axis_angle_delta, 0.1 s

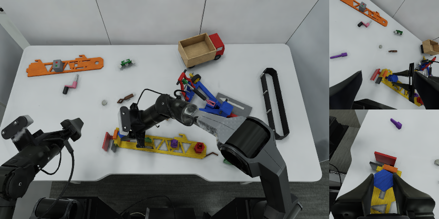R 244 152 87, -15 70 -70, 98 22 0, 31. L 197 272 259, 69 -11 -72, 34 -83 45, 90. Camera 2 -3 847, 40 2 -92, 1 -100 -2

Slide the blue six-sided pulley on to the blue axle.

right position: 0.3 0.0 -0.3; rotation: -0.99 0.08 -0.11 0.4; gripper: 0.0
left rotation: 0.69 -0.72 -0.06 0.1; gripper: 9.0
